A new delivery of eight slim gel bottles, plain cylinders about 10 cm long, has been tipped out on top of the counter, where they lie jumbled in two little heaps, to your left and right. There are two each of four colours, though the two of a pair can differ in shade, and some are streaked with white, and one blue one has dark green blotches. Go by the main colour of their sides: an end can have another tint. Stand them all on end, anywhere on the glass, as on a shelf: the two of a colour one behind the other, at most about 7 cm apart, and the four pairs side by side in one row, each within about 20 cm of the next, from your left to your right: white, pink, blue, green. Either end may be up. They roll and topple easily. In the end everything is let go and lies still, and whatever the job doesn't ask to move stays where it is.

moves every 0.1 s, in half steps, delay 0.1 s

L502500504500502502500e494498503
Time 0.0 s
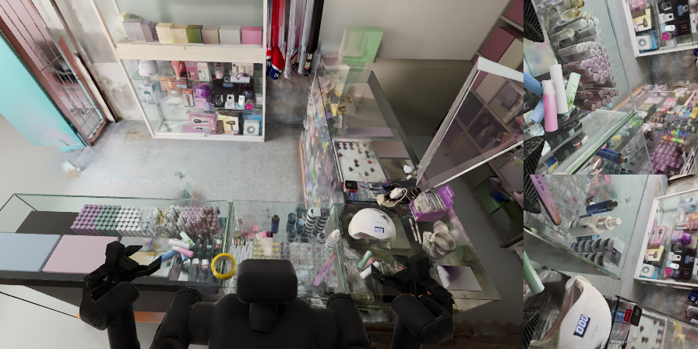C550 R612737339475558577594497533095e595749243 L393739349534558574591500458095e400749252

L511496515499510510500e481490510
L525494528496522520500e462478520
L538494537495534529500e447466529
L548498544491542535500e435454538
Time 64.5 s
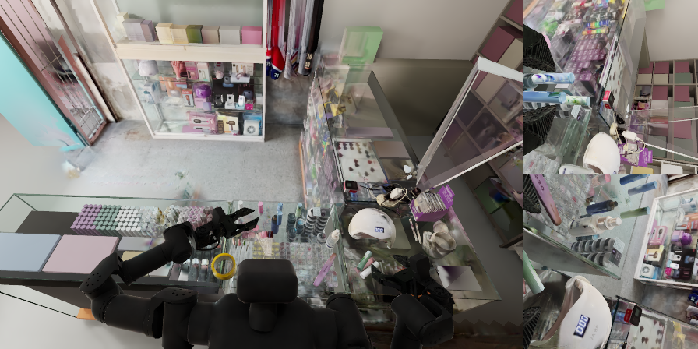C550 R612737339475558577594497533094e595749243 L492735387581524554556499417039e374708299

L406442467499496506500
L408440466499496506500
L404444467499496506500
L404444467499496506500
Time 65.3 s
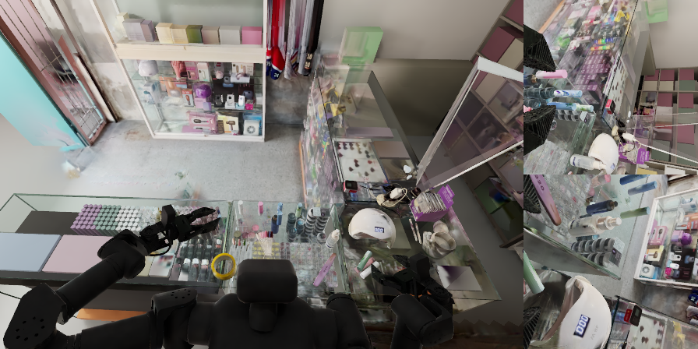C550 R612737339475558577594497533094e595749243 L454710372578530555558499419039e378659260

L401436473501494506500
L401438473501492506500
L401436471498492504500
L440462486
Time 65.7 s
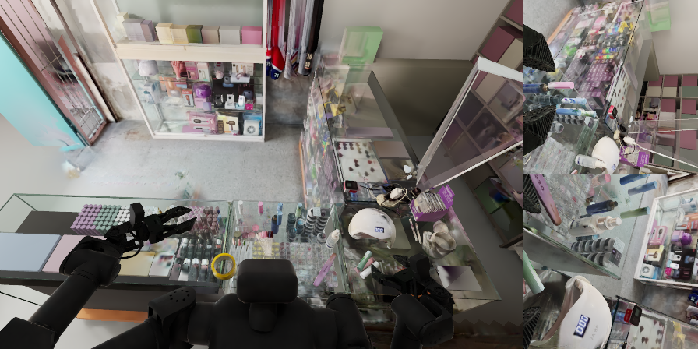C550 R612737339475558577594497533094e595749243 L435698365575533557561499420039e388652246

L478486500
hold
hold
R496498504500496498500e504498504
R488492519501488492500e515496513
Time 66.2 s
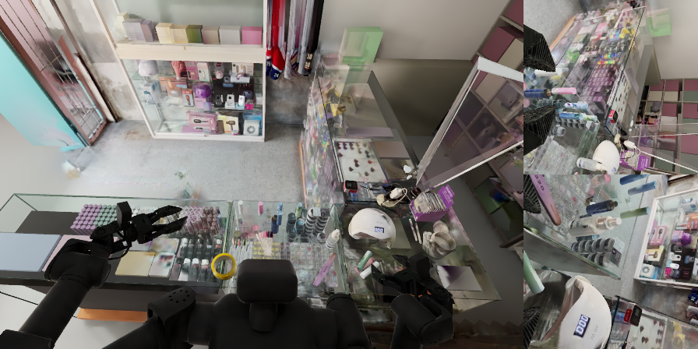C550 R612737339474558577594497534094e595749243 L430694364574534558562500422039e390651243

R475482536502476484500e533488525
R463474552504464478500e548480536
R450468563503454470500e561470548
R438466568502446462500e572460559
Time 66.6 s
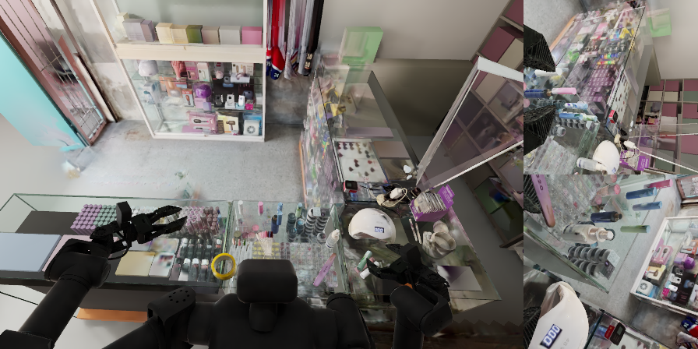C550 R606733347467561572584484552094e602745249 L430694364574534558562500422039e390651243

R426466567504440455500e574448565
R419472562501434452500e575434569
R419482552499432448500e575418571
R423492537497432444500e571404570
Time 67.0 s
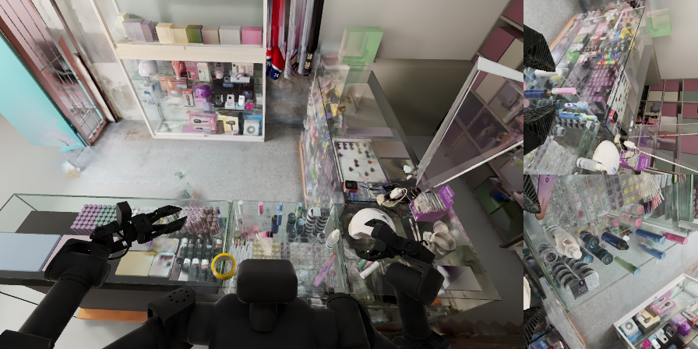C550 R591728360460572556544461581094e616734261 L430694364574534558562500422039e390651243

R436502524494432440500e563392566
R453514512492434438500e552380561
R476522500488438439500e541372552
R499528488482444439500e528366542
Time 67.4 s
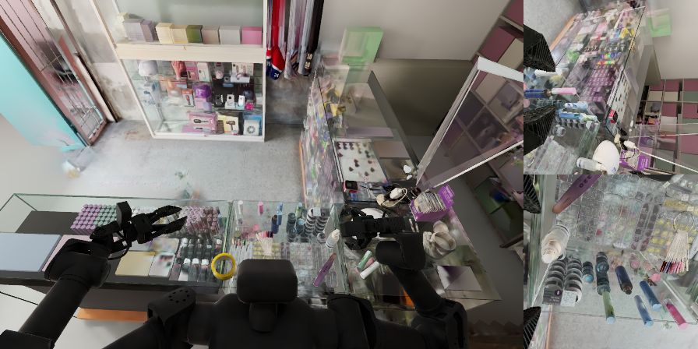C550 R579729364469587537489458590094e628716273 L430694364574534558562500422039e390651243

R526528477480450442500e517364531
R550524471479456444500e505368516
R565522464475466448500e495374509
R574520455472472454500e486384501
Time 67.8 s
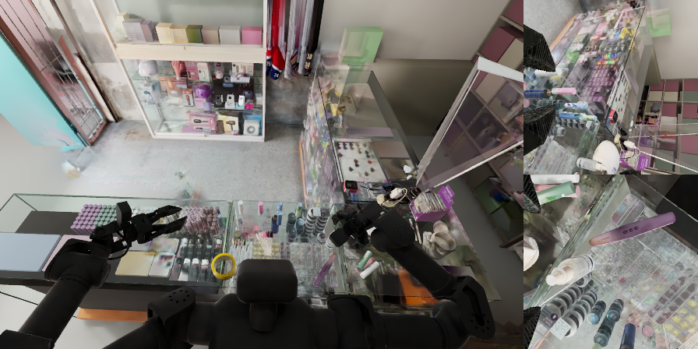C550 R584736358501599516440488579094e631687279 L430694364574534558562500422039e390651243

R592498455476478458500e481386486
R591482461480486464500e476402482
R577482461483490471500e476422482
R565484464486494477500e478438484
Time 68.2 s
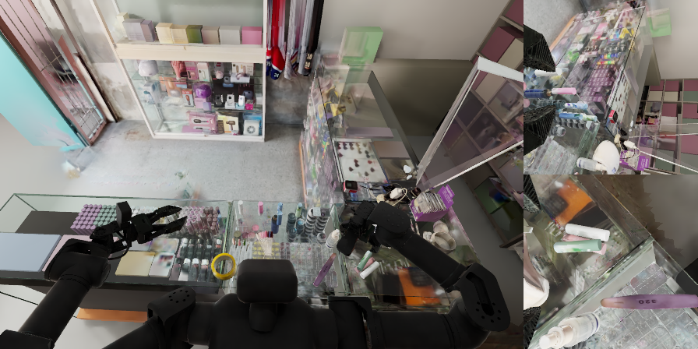C550 R600736349526597500429519567094e628667277 L430694364574534558562500422039e390651243

R550486473488498483500e483456488
R529490485493500491500e489474493
R511496493e496488496
R504498498
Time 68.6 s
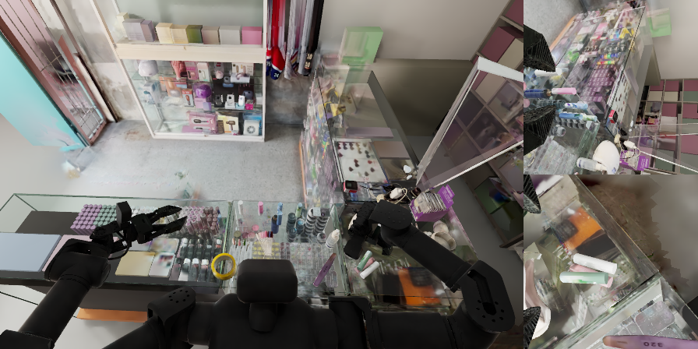C550 R608734344536593495430531564094e625659275 L430694364574534558562500422039e390651243

hold
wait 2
R502518502e502506504
R504560504e509522515
R502608500e517542529
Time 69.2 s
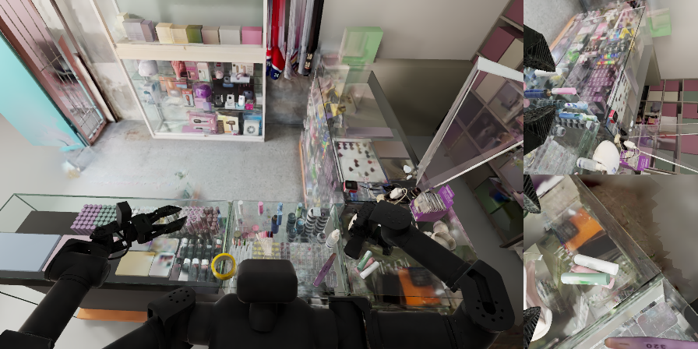C550 R608735345536593495430531564094e625659275 L430694364574534558562500422039e390651243

R495632492e519554534
R489624485e517554531
R488588483e510540519
R491542487e505518508
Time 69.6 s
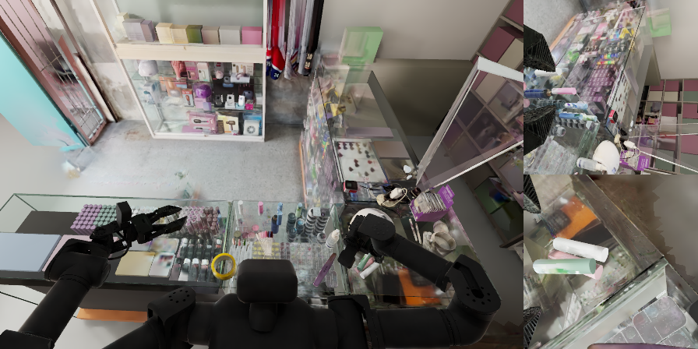C550 R609759345536593495430531565094e628668281 L430694364574534558562500422039e390651243

R496510496
hold
hold
hold
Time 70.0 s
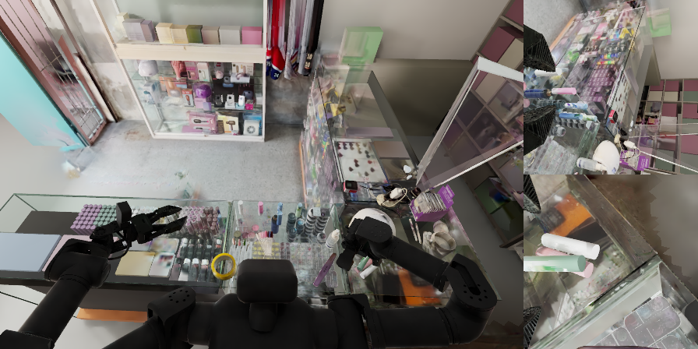C550 R608762344536593494430531564094e628670282 L430694364574534558562500422039e390651243

hold
R500512498500498500460
R500524498500498500460
R499530494498500502460
R500530496498500502463e499500508
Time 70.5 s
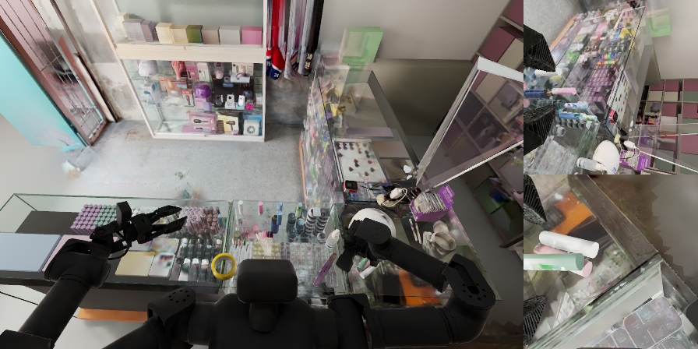C550 R608765344536593495429531564068e629671282 L430694364574534558562500422039e390651243

R508530497500500500479e499498508
R514528497500500498489
R512522495
R508520495
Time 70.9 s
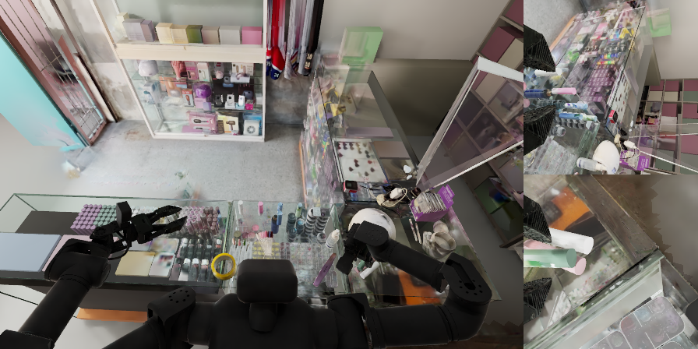C550 R609770344535593495429530563041e629672283 L430694364574534558562500422039e390651243

R508518497
R506514497
R504510498
R502506498500500500460
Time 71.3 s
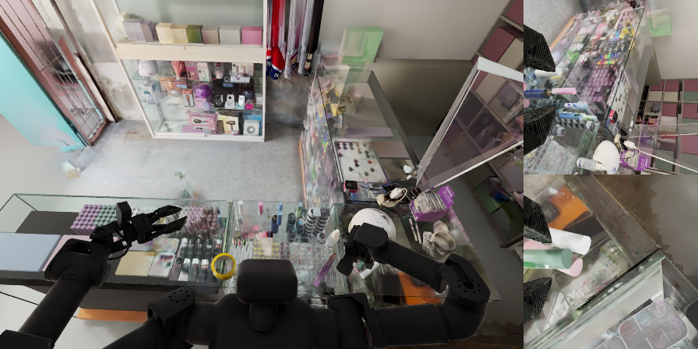C550 R611773344535593495429530563040e629673283 L430694364574534558562500422039e390651243

R502502498500500500460
R502500500500500500469
R502500500500500500478
R502500500500500500478
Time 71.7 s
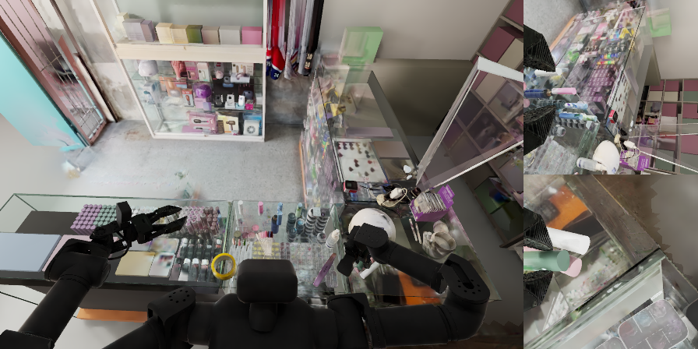C550 R611774343535593495429530563022e629673283 L430694364574534558562500422039e390651243

R502500500500500500478
R500472500
R500444500
R491424489504504500490
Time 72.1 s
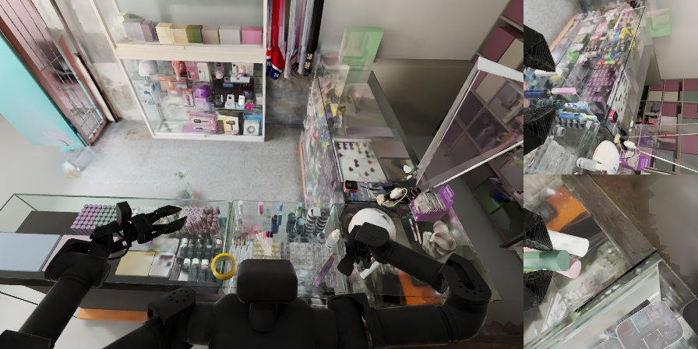C550 R610771343534594494429530563021e628670282 L430694364574534558562500422039e390651243

R477422472506510501490
R473418468508512503490
R473418468510510503490
R475418468510510503490
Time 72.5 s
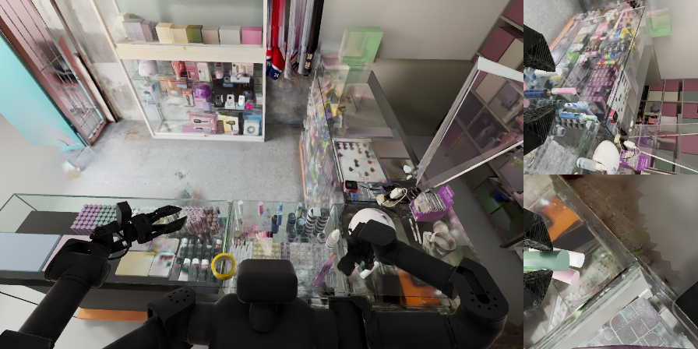C550 R605756336531595494433527569021e624658274 L430694364574534558562500422039e390651243

R475420466510512503490
R488450483508506499490
R500480498
hold
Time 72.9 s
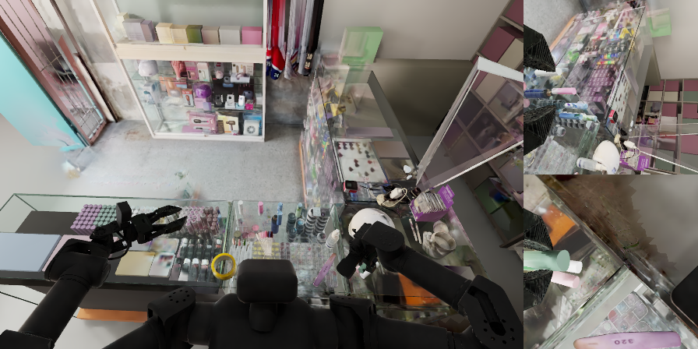C550 R601744331529596497436522574020e619650263 L430694364574534558562500422039e390651243

hold
hold
R492502503500500504490e502504502
R471514513503500512490e509512509
R442530528506500526490e518526520
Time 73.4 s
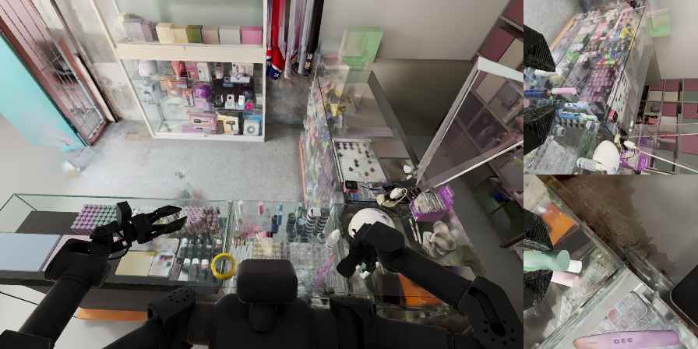C550 R600745331527596497436520574020e620651263 L430694364574534558562500422039e390651243

R411540537508498537490e525538530
R386544545510500547490e532552537
R362542551511504555490e534566543
R345532557512508563490e534580545
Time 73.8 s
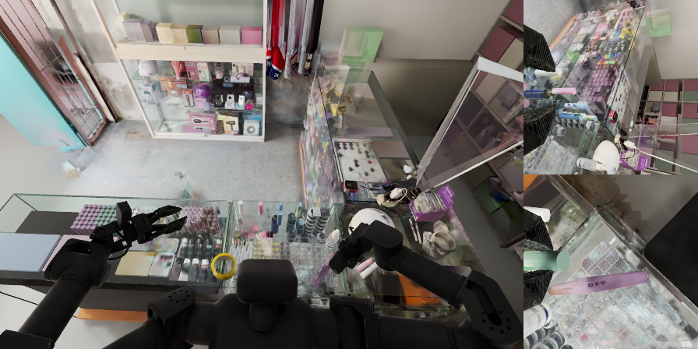C550 R580753340499600505434496575020e625660269 L430694364574534558562500422039e390651243

R333518560513512571490e532594543
R333502564511518575490e528606540
R342484569509526577490e519616534
R358468576508534580490e512626525
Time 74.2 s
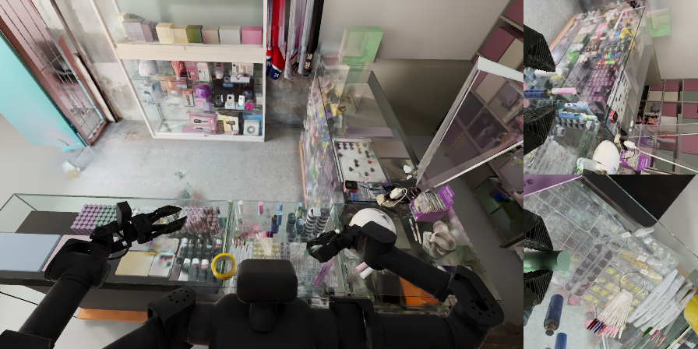C550 R546754354451585518456458579020e630678277 L430694364574534558562500422039e390651243

R385458581504540580490e501632514
R414448592503546576490e491632507
R451462595495554575490e481634492
R482476588490556569490e470630483
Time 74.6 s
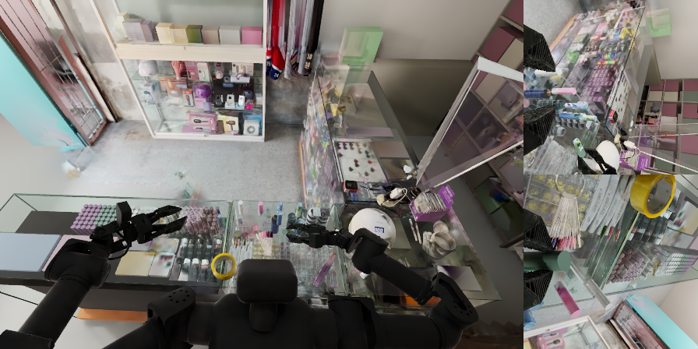C550 R525745373423547542511445582020e630703279 L430694364574534558562500422039e390651243

R512488587490558561490e463618473
R535508577485558556490e457608466
R550526566482556548490e452596462
R559540551480554542490e450584461
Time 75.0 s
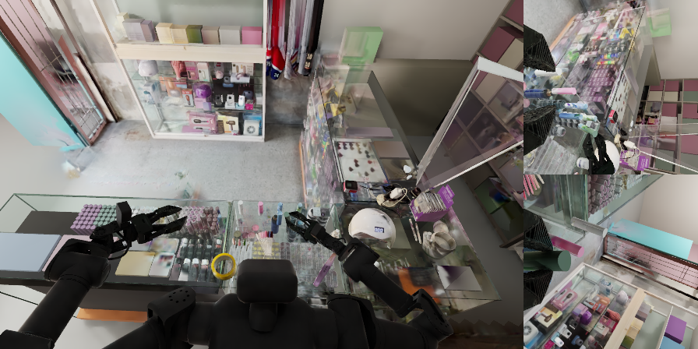C550 R529743391433520572564467569020e623726274 L430694364574534558562500422039e390651243

R562550536479548536490e452570458
R556554523483542528490e454558462
R549550513484534522490e461544468
R535540505488524517490e471530475
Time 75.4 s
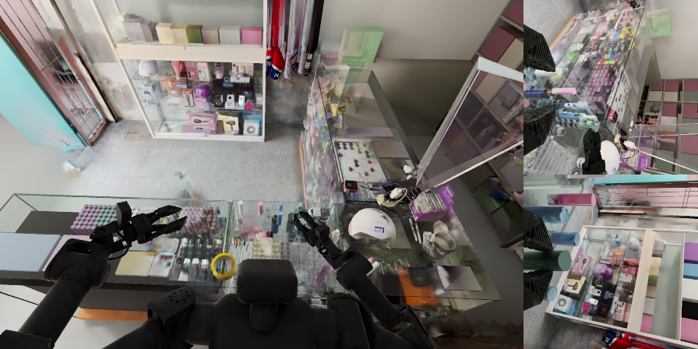C550 R541753398456518588588492546020e614739267 L430694364574534558562500422039e390651243

R524522504493514509490e483518486
R510508501496506504490e491508493
R504500502
hold
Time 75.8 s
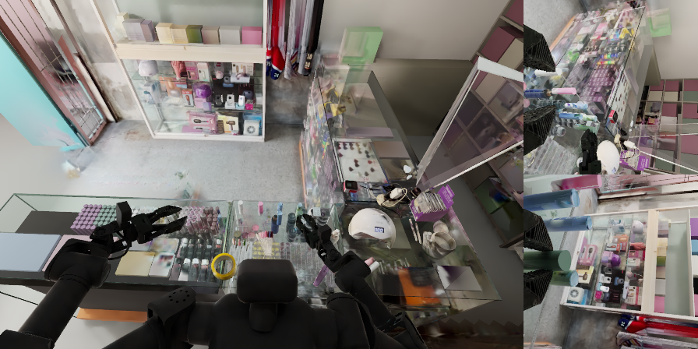C550 R545757398463521590592499538020e611742264 L430694364574534558562500422039e390651243

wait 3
R502502500
R502504500
R502506500
R500504500
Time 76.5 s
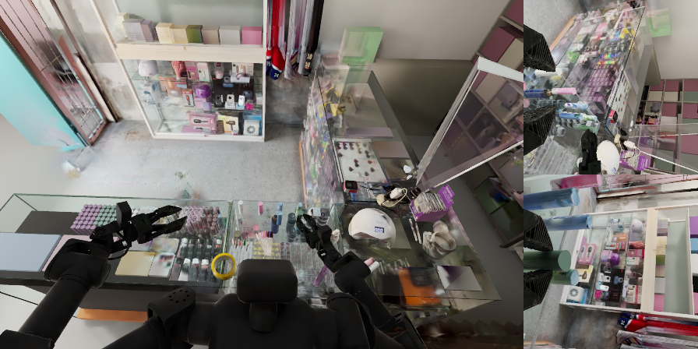C550 R545758398463520591593500538020e611743264 L430694364574534558562500422039e390651243

R500506500
R500506500
R500504500
R498504500
